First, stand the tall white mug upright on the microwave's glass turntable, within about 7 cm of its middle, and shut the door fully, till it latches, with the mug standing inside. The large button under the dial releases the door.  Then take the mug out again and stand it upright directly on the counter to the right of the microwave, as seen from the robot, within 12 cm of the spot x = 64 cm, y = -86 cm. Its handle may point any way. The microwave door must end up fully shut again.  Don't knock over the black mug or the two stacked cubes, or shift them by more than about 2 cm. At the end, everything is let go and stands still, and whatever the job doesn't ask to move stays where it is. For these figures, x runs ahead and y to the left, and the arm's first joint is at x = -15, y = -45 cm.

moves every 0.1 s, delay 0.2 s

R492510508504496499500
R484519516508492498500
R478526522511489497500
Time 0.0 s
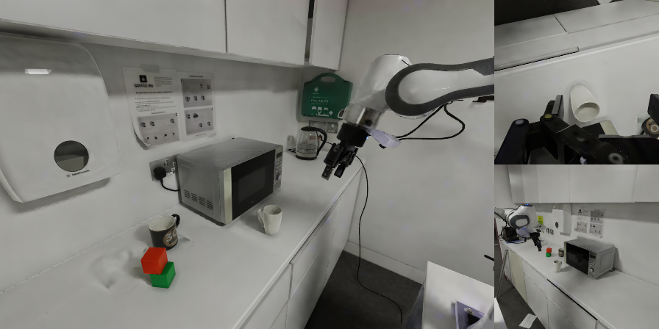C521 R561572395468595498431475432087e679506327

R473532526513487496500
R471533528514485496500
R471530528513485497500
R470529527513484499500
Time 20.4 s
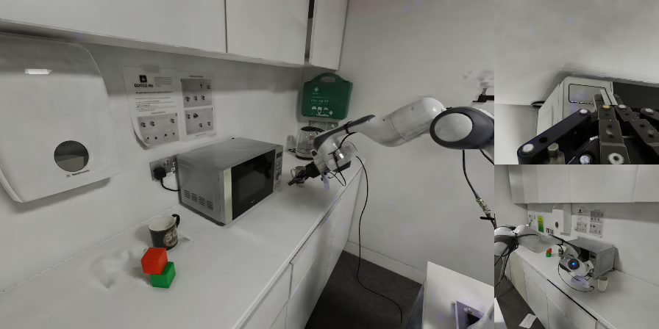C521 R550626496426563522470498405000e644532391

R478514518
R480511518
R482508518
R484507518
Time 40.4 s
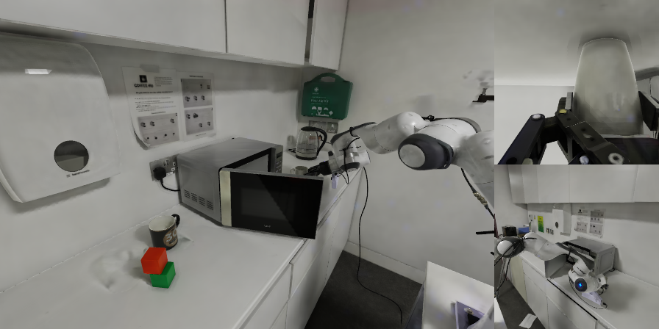C521 R573626525421547539455499411067e635542395

R497473494
R491469481500498500490
R486467469
R484470460499498500490
R484476451498498500490
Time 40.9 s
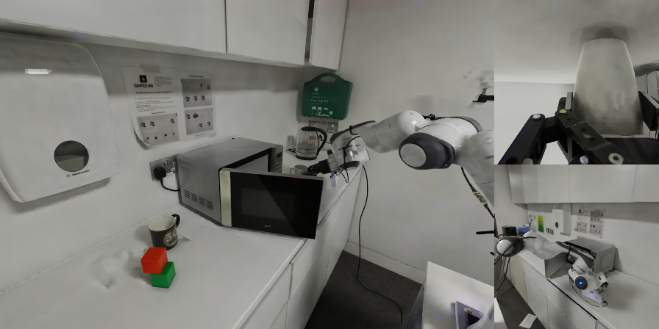C521 R570621523420546538458500409067e634540393

R486480447499498499490
R487482446499498499490
R486482445
R485482445501498499490
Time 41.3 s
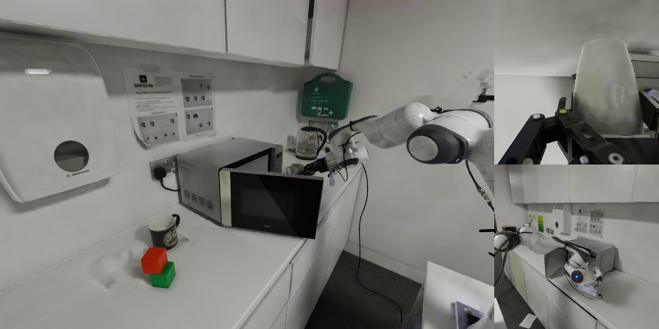C521 R563617512418547534461498408067e634533387

R485482446501498499490
R483481447502497499490
R481481449502497500490
R480482451502497500490
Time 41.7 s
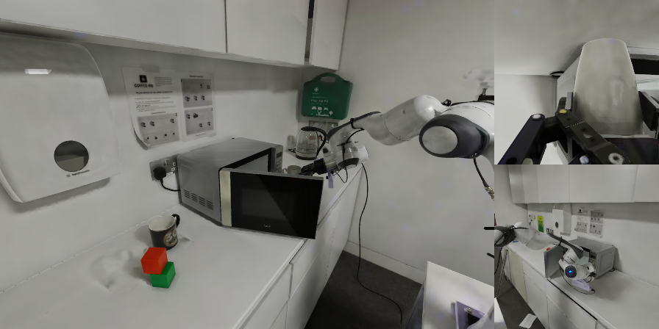C521 R556615499417547530465497406067e634527381

R476482454502498500490
R474483457502498500490
R472483460502498500490
R469483464502498500490
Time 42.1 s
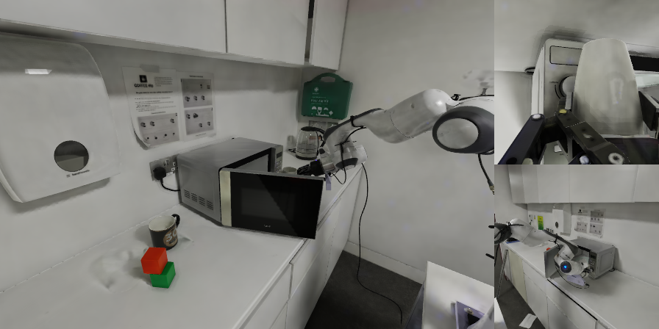C521 R547612487416547526469497405067e634524375

R468484468502498500490
R469485472
R478486480501500500490
R480485486
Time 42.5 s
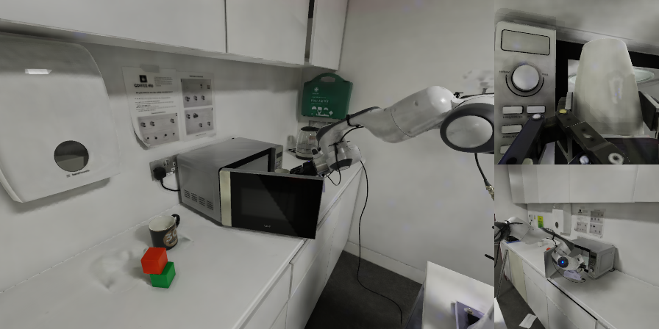C521 R536611477415548521475498403067e633523372

R483485490501501501490
R483485492
R485487493
R486488495
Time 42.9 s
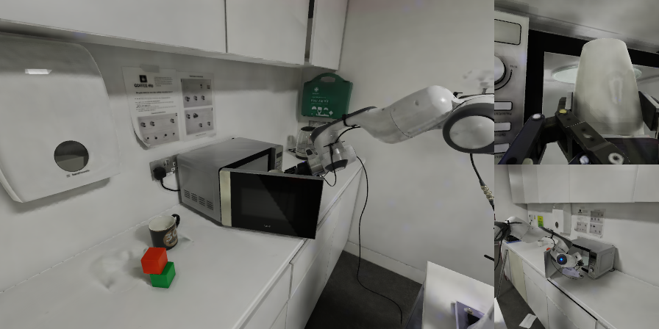C521 R530609472414547519477499403067e632522370

R488490496500502500490
R489490497
R490492498
R490493498
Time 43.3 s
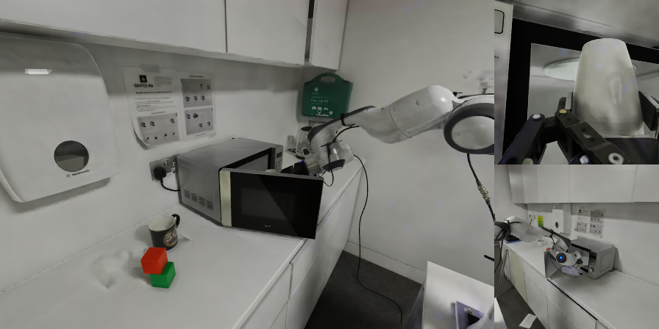C521 R526608470414547519479499402067e631523370

R491493499
R493494500
R495494501
R497494502
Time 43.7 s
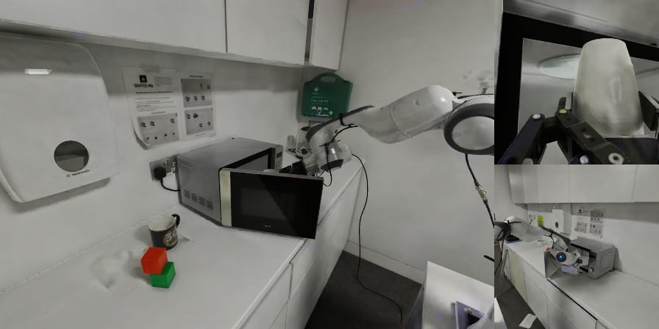C521 R524607469414547518479499402067e630523369

R498494503
R498494503
R498495502
R499496501
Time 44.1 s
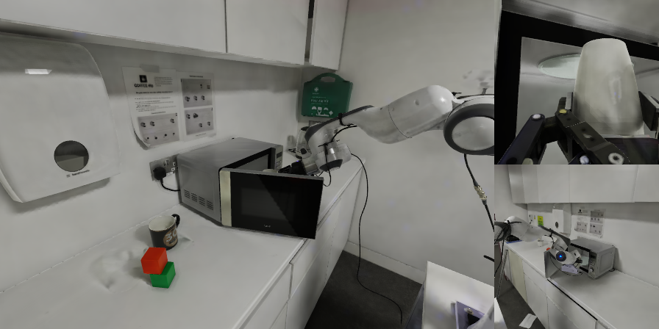C521 R523607469414547520477499403067e630523369

R501498500
R502499500
R502499500
R502499499
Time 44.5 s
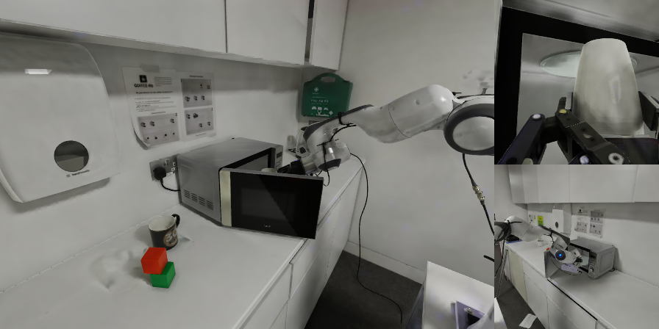C521 R523606469415548521476499403067e630523369

R502499499
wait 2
R501499498
R501499498
R501499498
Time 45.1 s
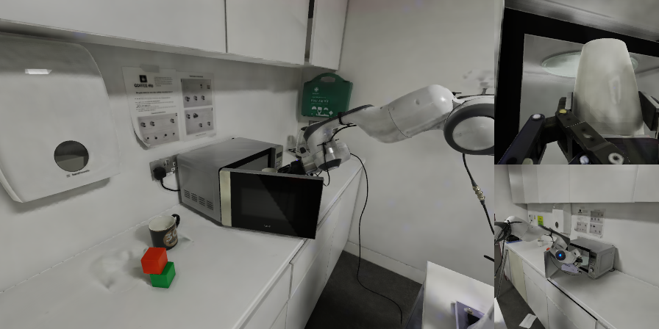C521 R523606470414547521476499403067e630523369

R501499498
R501499498
hold
hold
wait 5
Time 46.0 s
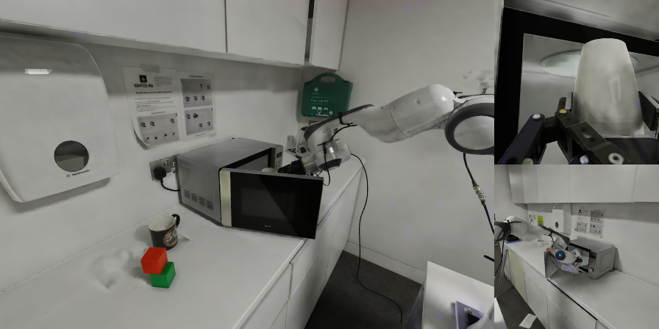C521 R523606469415547521476499403067e630522369

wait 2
R485501503
R470502506
R465502508
R456505513
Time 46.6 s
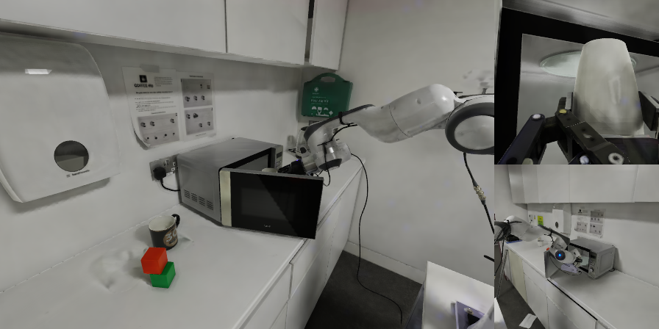C521 R522606468414547520477499403067e630523369

R450510518
R454512519
R450513520
R448513520
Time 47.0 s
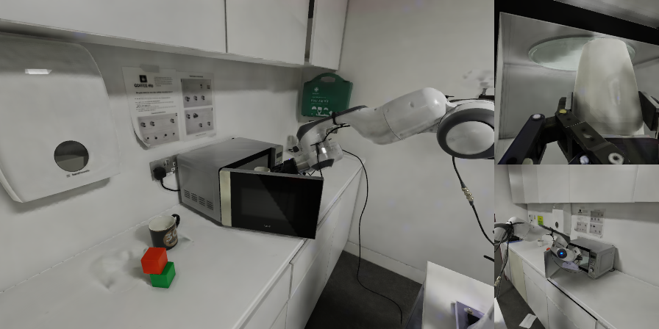C521 R511605469413546519478498402067e625527371

R456511519
R457511519
R460511518
R465510517
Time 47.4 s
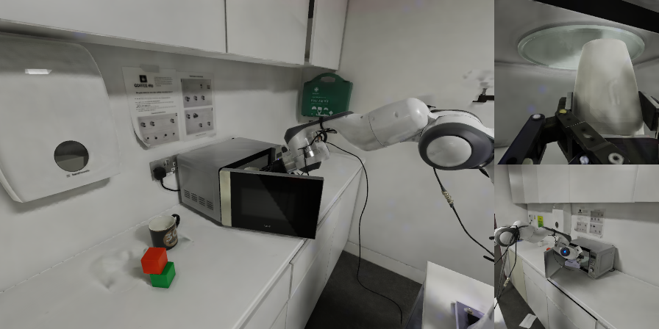C521 R501606471413546519478498402067e619534374

R467510516
R470510514
R472510513
R475510512
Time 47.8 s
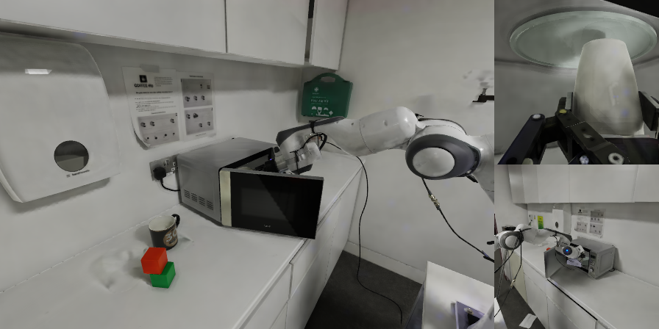C521 R494607473413546519478498402067e615540376

R478510510
R482512509
R484514508
R486515508
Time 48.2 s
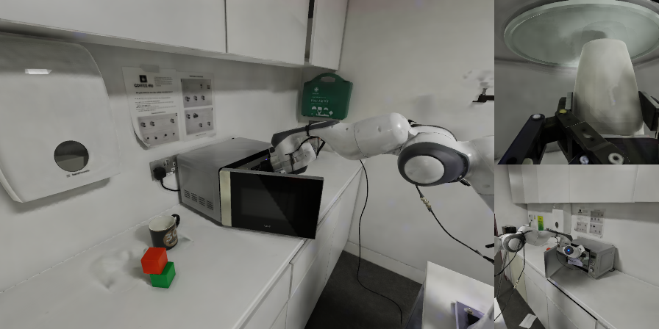C521 R490607475413546519478498403067e613544377

R487515507
R488513506
R489511506
R490508505
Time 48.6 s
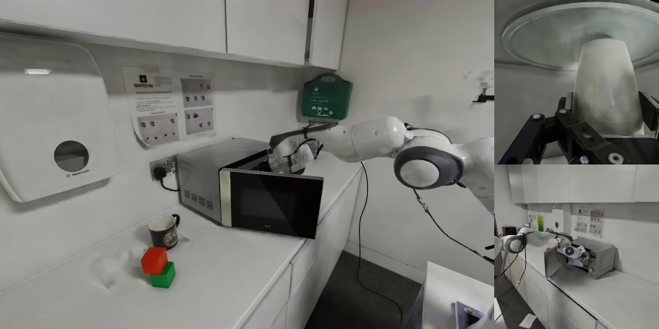C521 R488610475413546519478498403067e611546378

R490507505
R491507504
R491508504
R492507504
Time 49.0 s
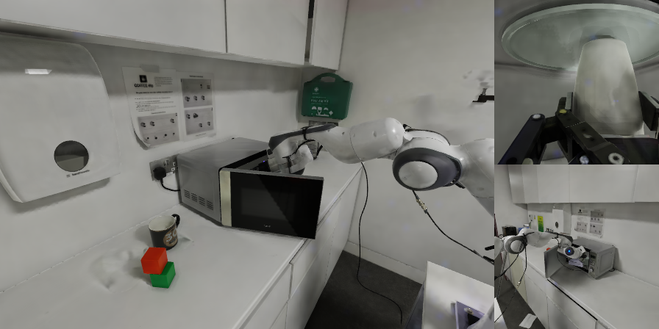C521 R488610476413546519477498403067e611547378

R493505503
R496502503
R499502502
R502502501
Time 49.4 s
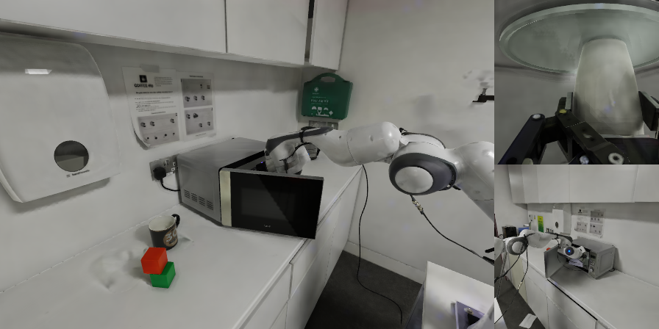C521 R485611476414547521476499403067e609550378

R503502500
R503502500
R503502499
R503502499
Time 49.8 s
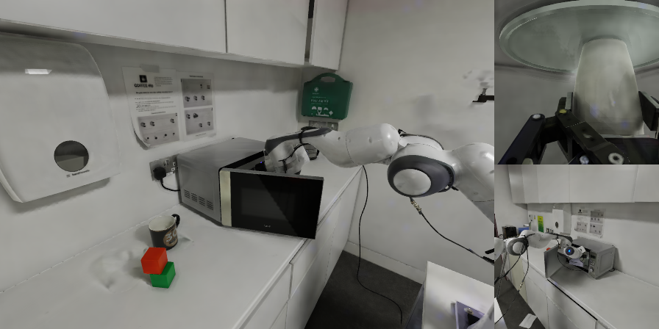C521 R485611477414547521476499403067e609551378

R502501499
R502501499
R502502499
R502502499
R502501499
R502501499
R502501499
R502501499
R502501499500499500520
R502501499500499500520
R502501499500499500520
R501499498500499500513
R498496498
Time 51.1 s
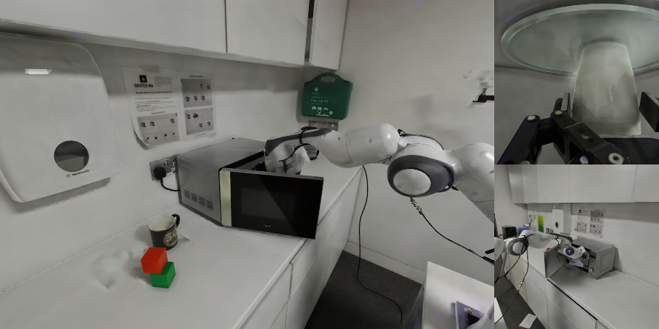C521 R486613477415548521475499403082e609551378

R497494497
R497494497
R497495497
R498497497
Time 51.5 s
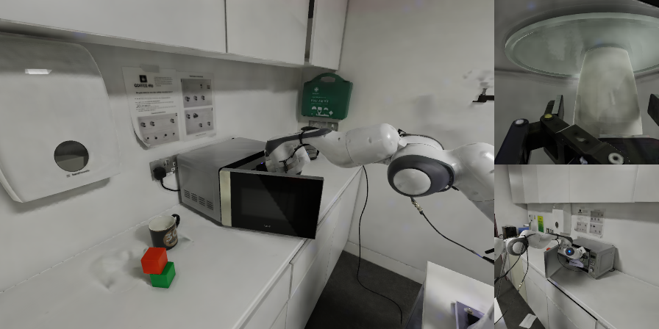C521 R486612477415548521476499403087e609550378

R498499498
hold
hold
hold
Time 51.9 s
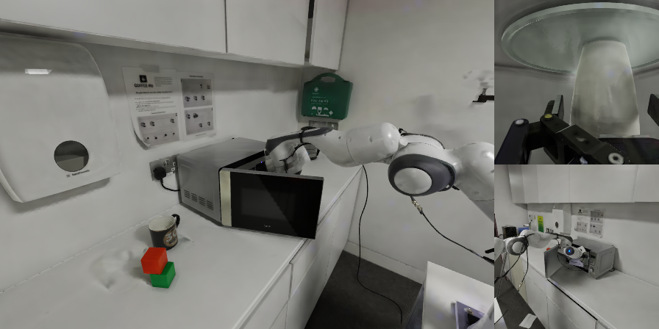C521 R486611477414547520477499403087e609550378

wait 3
R515500497
R530499493
R531497493
R539492490
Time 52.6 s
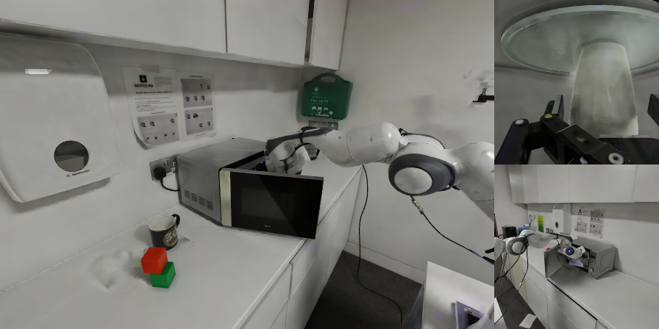C521 R488613476415548520477500403087e610548378

R543489487
R543489485
R547488484
R549488484
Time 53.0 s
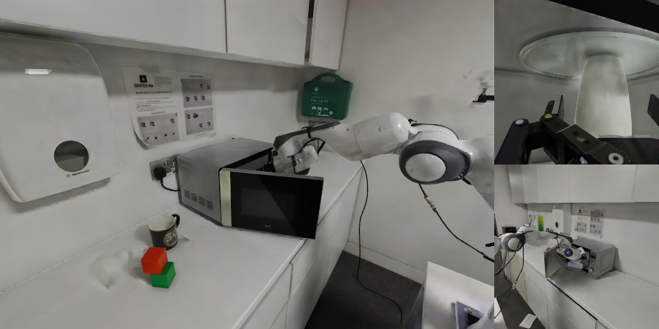C521 R498611475415548521477501403087e616540376

R552487484
R541489486498501502500
R540485485498501502491
R541481484499501502491
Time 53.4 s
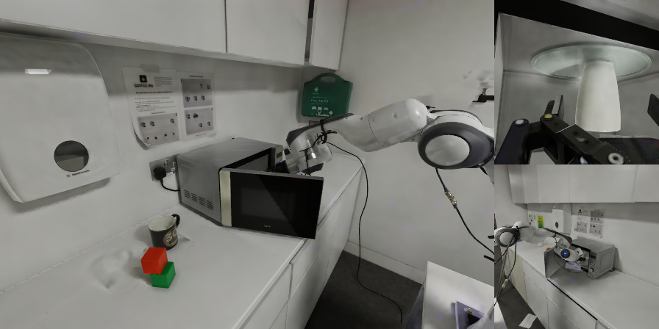C521 R511609472415549520478501403087e623531373

R544478483499501502493
R536480487
R536467482498500500473
R535454477498499499473
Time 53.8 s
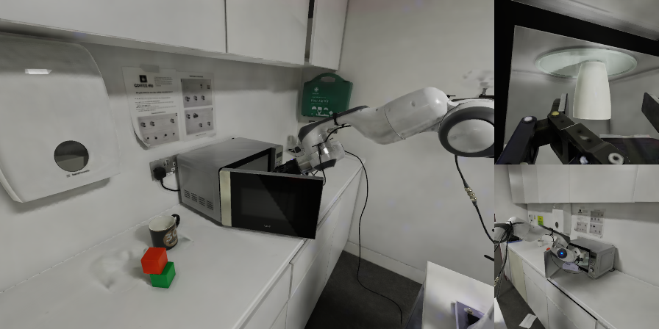C521 R521605468415549519478500402077e631523369

R531441469497499496460
R527432464496500494460
R524433455495504491460
R522439448494507489460
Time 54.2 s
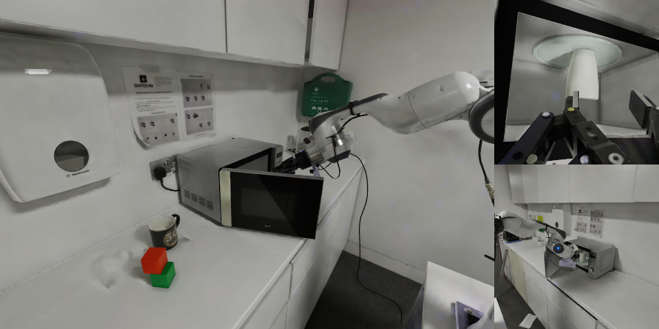C521 R528591461416552516482502402045e641515361

R521454448494510488464
R520466451495512488474
R519475457495513489483
R515484472496511493493
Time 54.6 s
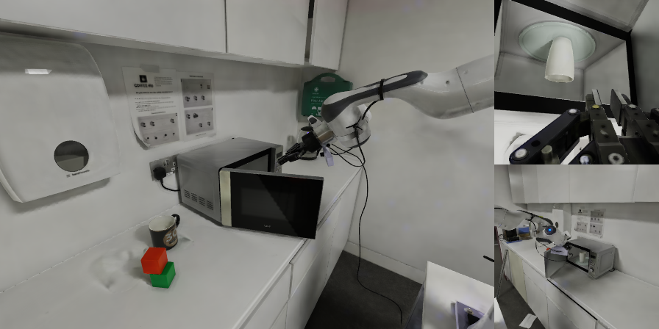C521 R532575445425564516480501402007e653508350

R513485473496512493500
R513484472496512492500
R513482467495513491500
R510483474495511494500
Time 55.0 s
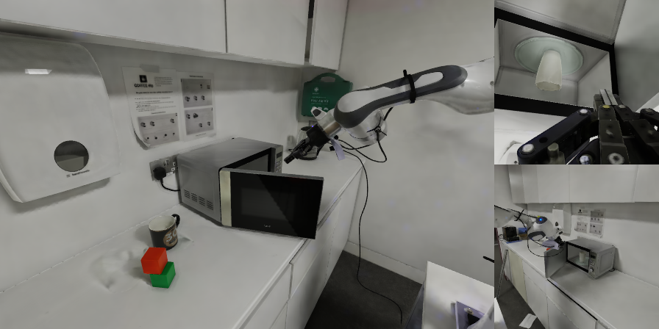C521 R536571434434573519473502404000e661506343

R509485472495510495500
R506488469495510495500
R504490464495509494500
R502490472496508496500
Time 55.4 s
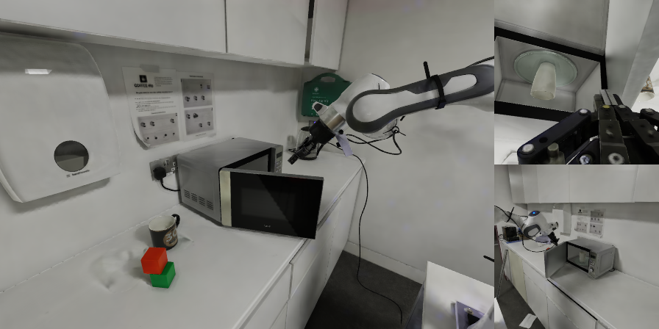C521 R538568423442579521468502405000e666505337

R498492472496507497500
R495495471496506498500
R492498466496506497500
R493497474497506499500
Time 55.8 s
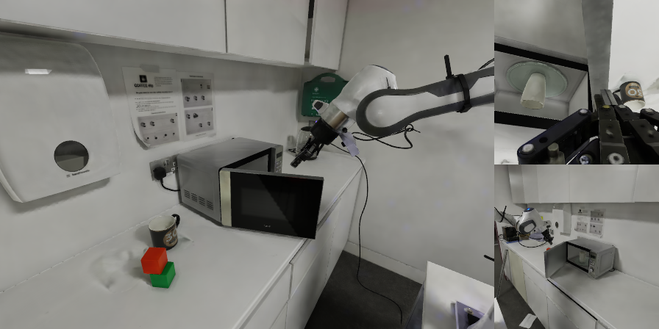C521 R537567411447583520466501406000e669505333

R493507478498506499500
R494517481498505499500
R496518487498505500500
R498524501498505501500
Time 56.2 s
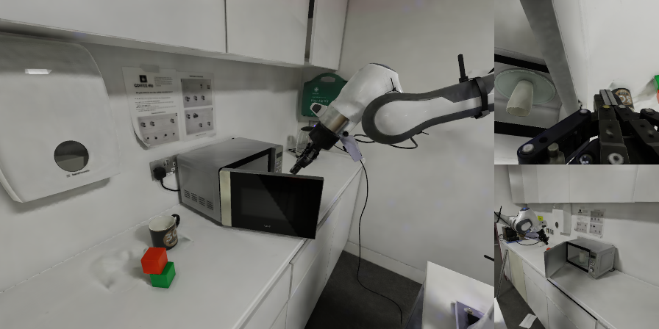C521 R535570401451585519465501406000e669505331

R499528514499506503500
R499526520499506504500
R501518533499506504500
R504508543499507504500
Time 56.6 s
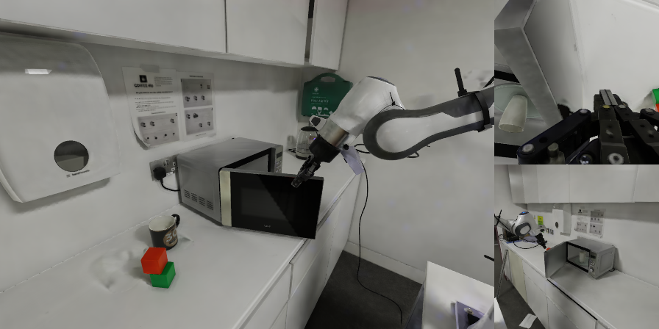C521 R537580399453586519464501407000e669505331

R507500552499506504500
R504496544500505504500
R502494544500505505500
R501494547499505505500
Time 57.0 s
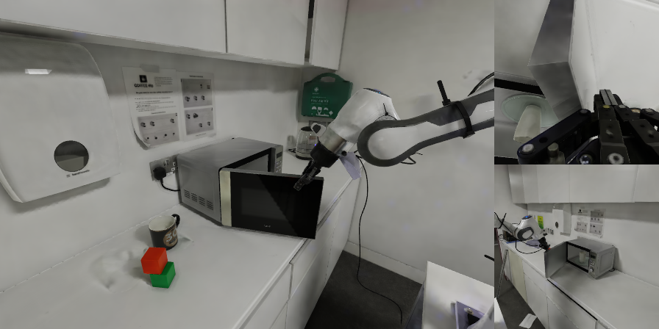C521 R541584409455587521461502408000e667505334

R502493552499506505500
R499493545499505505500
R497493549499506505500
R495493551499506505500
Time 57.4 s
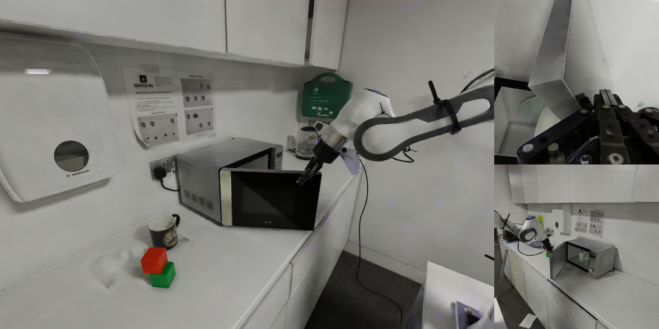C521 R546584419455586523457502410000e666505336

R495492557499506505500
R493492549499506504500
R491493552499506504500
R488493554499506504500
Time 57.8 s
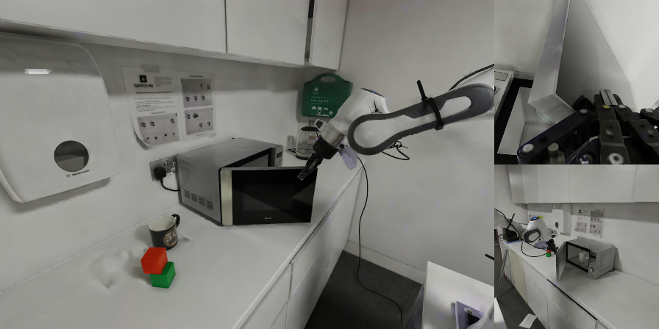C521 R548584431456586525454502411000e664505339

R488493559499506504500
R488494550499505504500
R486495552498505504500
R484495554498506503500
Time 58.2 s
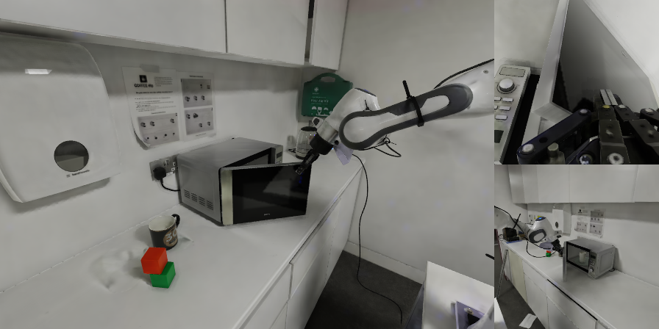C521 R549584442456586527450502413000e659506345

R482494558498506503500
R483494550498505503500
R481495552499505503500
R478495553499506503500
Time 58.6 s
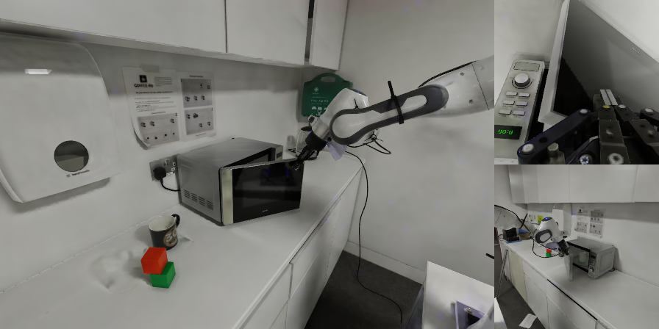C521 R547584454457586529447502415000e654508351

R476495555498506503500
R478495549498506503500
R478496546498506503500
R478496542498506503500
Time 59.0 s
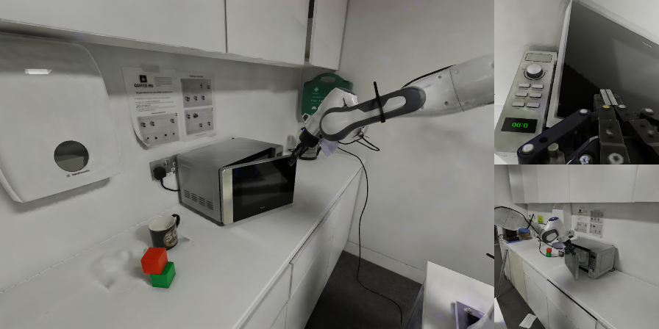C521 R544584465458586530445502417000e648511357

R479495538498506503500
R481495534498506504500
R483495530498506504500
R485496527498505504500
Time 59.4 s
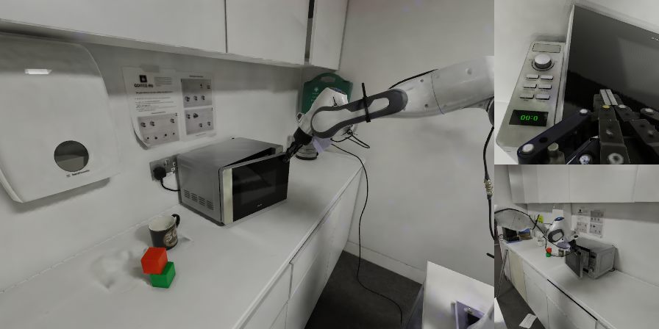C521 R540584472459586531443502418000e643514363

R486496524498505503500
R486496523498505503500
R487496522498505503500
R487496522498506503500
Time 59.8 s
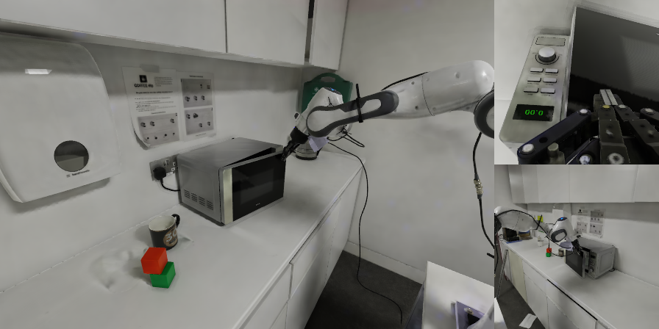C521 R538584476459586531443502418000e640516366

R489496520499506503500
R490496517499505503500
R492496514499505503500
R493496513499504503500
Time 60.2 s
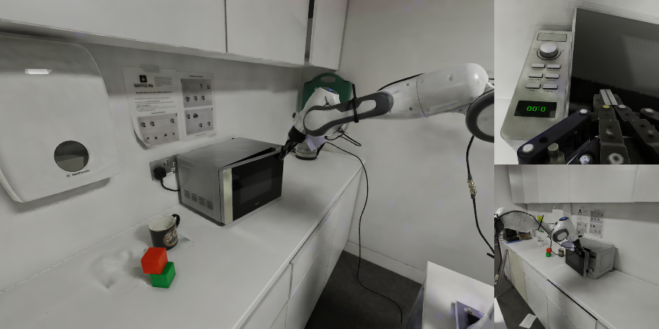C521 R537584478459586531442502419000e639517368

R493496512499504503500
R493496512499504503500
R494497511499504503500
R494498507499503502500
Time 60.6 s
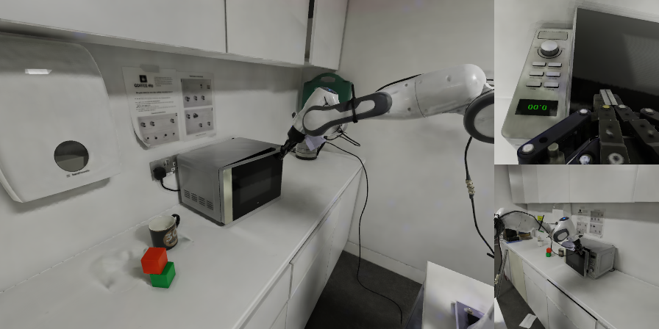C521 R536583480459585532441502420000e638518369

R496499503
R497499500
R498499498
R500499498
